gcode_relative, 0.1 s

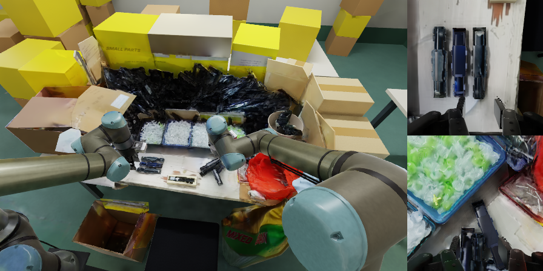R 525 -82 64, 19 -10 -98, -75 -66 -8, 54. L 453 326 60, 0 1 -100, -100 0 0, 42. Camera 0 -55 864, 64 7 -77, 10 -99 0

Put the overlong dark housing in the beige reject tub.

T1 G91 G1 X0.5 Y-0.3 Z-2.3 A0.0 B0.0 C0.0 S42.0
T2 G91 G1 X0.0 Y0.0 Z0.0 A0.0 B0.0 C0.0 S41.7
